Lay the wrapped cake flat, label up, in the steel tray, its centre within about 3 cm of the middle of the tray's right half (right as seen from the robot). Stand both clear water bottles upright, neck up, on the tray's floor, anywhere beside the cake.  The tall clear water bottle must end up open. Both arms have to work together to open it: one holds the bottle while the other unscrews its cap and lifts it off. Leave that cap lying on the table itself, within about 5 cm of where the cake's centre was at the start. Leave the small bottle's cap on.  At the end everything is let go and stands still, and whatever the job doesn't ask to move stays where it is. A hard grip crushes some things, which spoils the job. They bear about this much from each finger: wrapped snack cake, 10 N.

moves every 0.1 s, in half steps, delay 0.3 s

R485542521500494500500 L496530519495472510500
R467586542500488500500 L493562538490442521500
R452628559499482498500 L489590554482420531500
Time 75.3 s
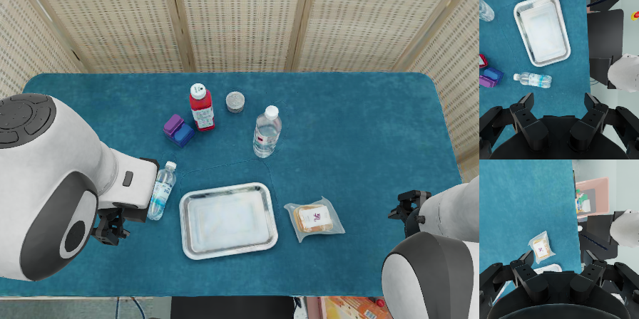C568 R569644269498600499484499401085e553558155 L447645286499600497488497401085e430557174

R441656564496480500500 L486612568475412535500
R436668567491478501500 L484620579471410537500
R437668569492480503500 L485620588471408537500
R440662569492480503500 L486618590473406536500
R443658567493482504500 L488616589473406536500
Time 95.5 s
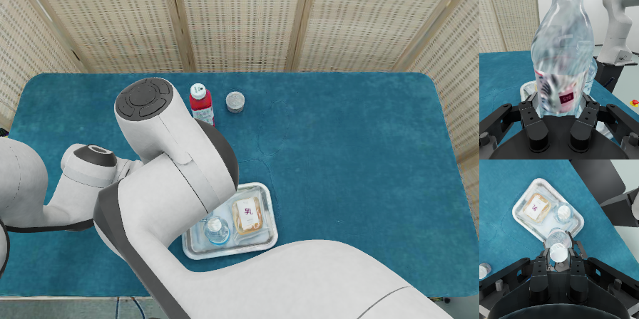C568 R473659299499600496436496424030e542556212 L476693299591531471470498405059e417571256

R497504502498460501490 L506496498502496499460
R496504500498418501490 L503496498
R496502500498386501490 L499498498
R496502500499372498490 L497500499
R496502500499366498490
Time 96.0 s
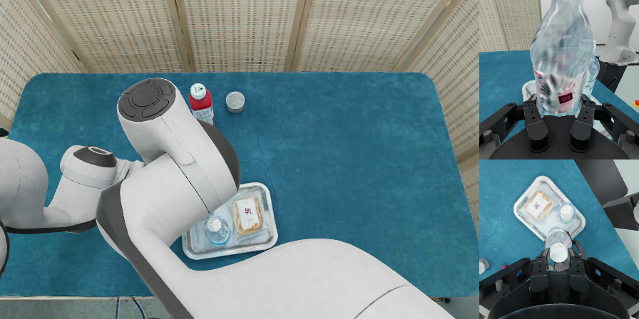C568 R473660299499600496449496414030e542556212 L476694300591531474473498404059e417570256

R497500499500364496490
R498500501501364494490
R498500501503364493490
R499500503503362493490
R501498502503362493490
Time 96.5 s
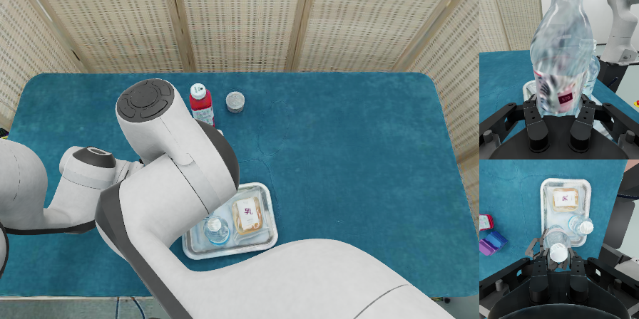C568 R473660299500600496533496406030e542556212 L476694300591532474473499404059e417570255

R503502501503366493490
R506504501504370495490
R506508501504396495490
R507510500504420495490
R507486500504452495490
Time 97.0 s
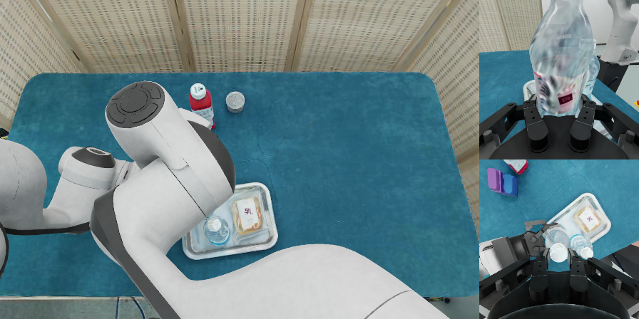C568 R472658300502600499596498473030e542556212 L475694300591532475473499404059e417570255

R507464500504474495490
R507448500506488494490
R507434500506494494490
R507432500504498495490 L498504501
R506436501504498495490 L495504503
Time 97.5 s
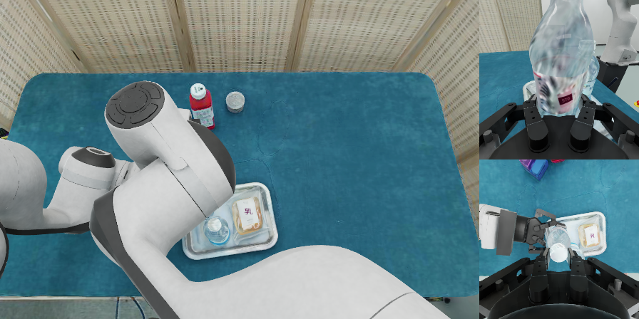C568 R472657300502600499600498499030e542556211 L476693299591531474473499404059e417570255

R511452498501500494490 L492504503
R513466494500500493490 L489504505
R516476492498500494490 L489504505
R516478492498500494490 L489504505
R516478492498500494490 L490504504
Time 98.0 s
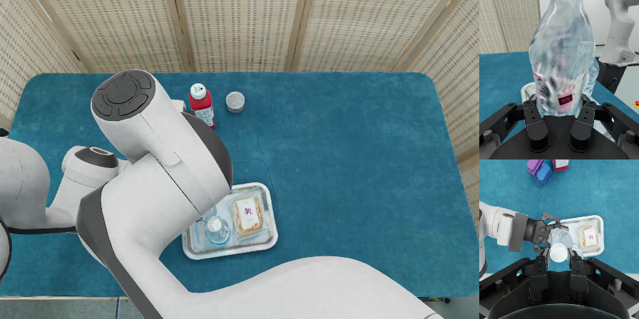C568 R471651301501600501600499500030e543555209 L477693299591530473472499404059e417570255

R516478492498500494490 L493502504
R515478493 L497502502
R511482498
R507490500
R504498500
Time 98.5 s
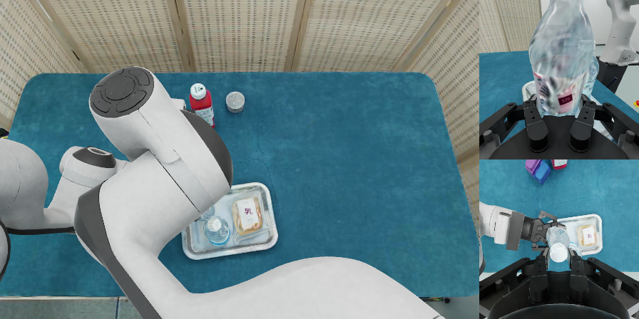C568 R472649300503600500600497500030e543555209 L475693300591531474473499404059e417570255

R503504501
R501506502
R502506503
R501506502
R501506502
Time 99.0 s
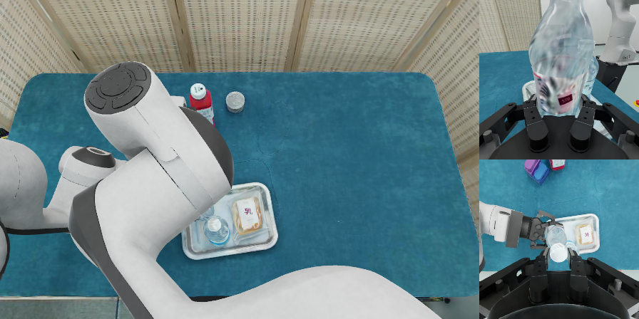C568 R473647300503600500600497500030e543555208 L475693300591531474473499404059e417570255

R500506500
R500506500
R500506500
R498506501
R498504501
R497502502
R497502502
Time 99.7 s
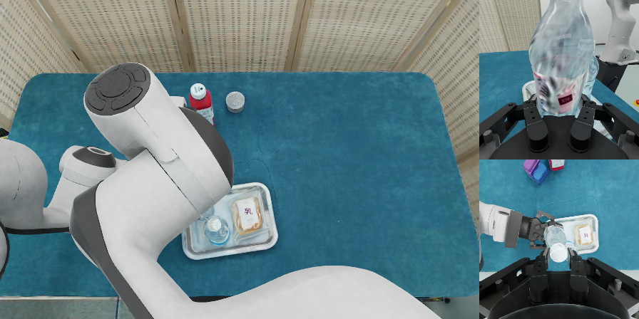C568 R473648300504600501600496500030e543555208 L476693300591531474472499404059e417570255

R497502502
R497502502
R497500502
R498500504
R498500504
R498500504
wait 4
R552506496 L500500500499498498527
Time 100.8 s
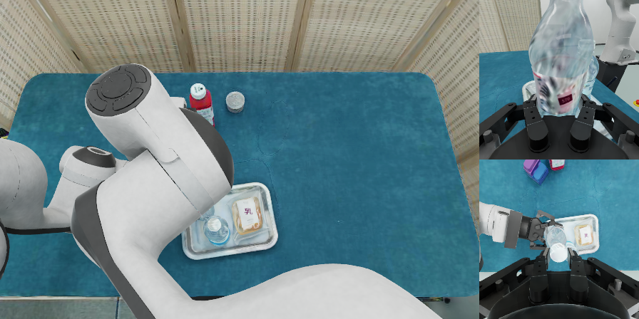C568 R473648300504600501600496500030e544555208 L476693300591531474472499404059e417570255

R602512492 L500500500499498498527
R646526488 L500500500499498498527
R671532479 L500500500499500498520
R670544465500500504490 L499498503502500499508
R657554457500500507490 L500494504
R641572453500498507490 L474490512
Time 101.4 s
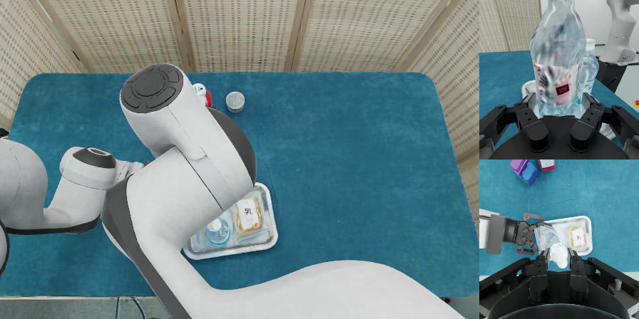C568 R492654303506600500600494500030e546554205 L476694299591531473473498404085e416571256

R630588455500498507490 L450486518
R623600459498498508490 L427482520
R620606461498500508490 L415480519
R619608467499500510490 L413480520
R618610473498500508490 L419482518
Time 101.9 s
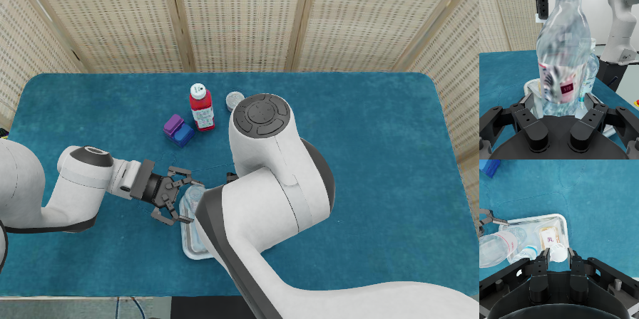C568 R516668300505600500600495500030e550552200 L471693302592531475473500404085e415571256

R613614476498500508490 L431486515
R609618481497500507490 L444490512
R593616486497500507490 L459494507
R578612488 L472496504
R555600493 L486496500
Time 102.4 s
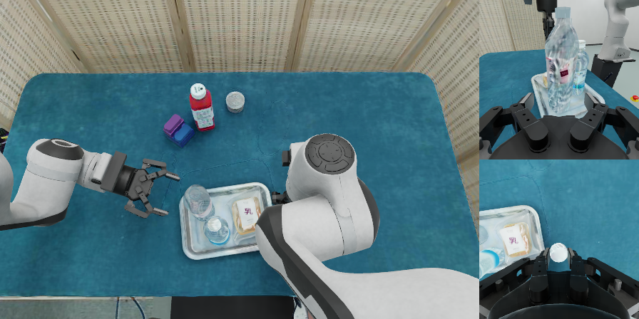C568 R539689296503600500600497500030e553553206 L456690306592531476475500403085e411571254

R537588495 L493496497
R519570497 L497496495
R511556498 L497496495
R507538500 L497496495
R509526504 L498496497
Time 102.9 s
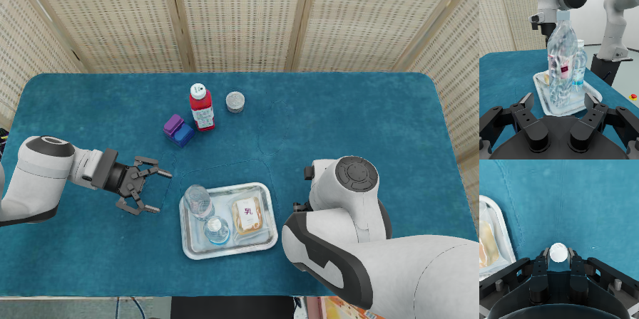C568 R549707294500600499600499499030e556557219 L453690307592531476475500403085e409572255

R510516505 L497498499
R510510508 L499500498
R510506508
R509504506
R509502506500500500530
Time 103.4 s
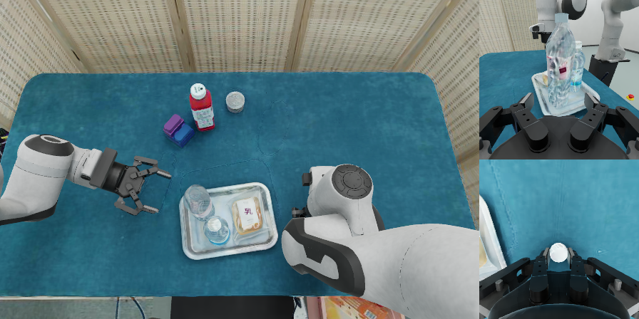C568 R549713294500600499600500500030e556560224 L452690306592530474473499404085e409573255

R509502506500500500530
R507502507500500500530
R506502506500500500524
R502458503500498500512
R501412502
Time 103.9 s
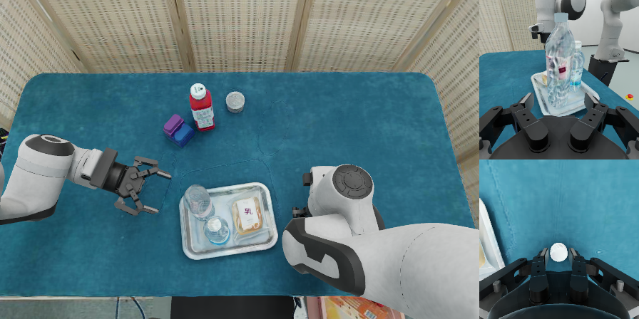C568 R550713294500600499600500499053e556560224 L453690306591531473472499404085e409573255

R501380497
R499356491
R496370483
R492396477
R490436473
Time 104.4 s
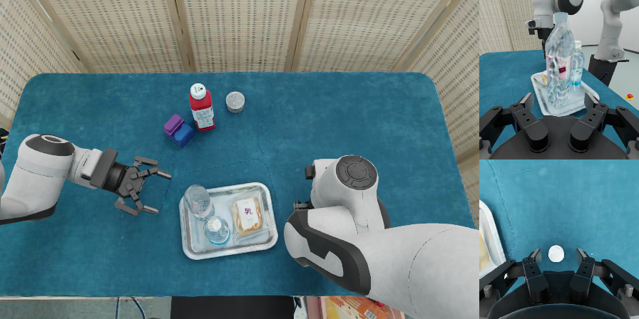C568 R551701298502600499600498501060e556557218 L453690306591531474472499404085e409573255

R491468470
R491486470
R492492469496502505500
R491492470496502505500
R491492470
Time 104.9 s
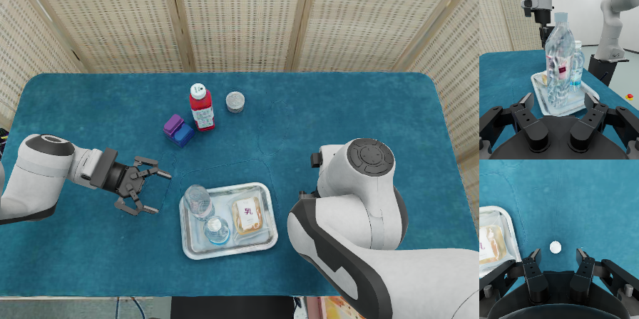C568 R551692298502600500600498501060e556554208 L453690306591531474472499404085e409573255

R493490474
R497488481
R500488488
R501490494
R502494499
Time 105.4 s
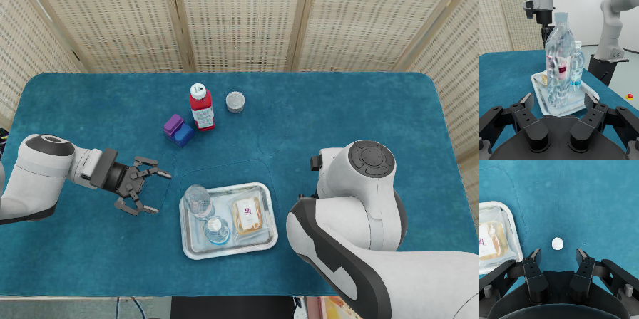C568 R550692295500600498600500500060e556553207 L453690306591531474472499404085e409573255

R498500501
R499504503
R499506503
R499506503
R499506503
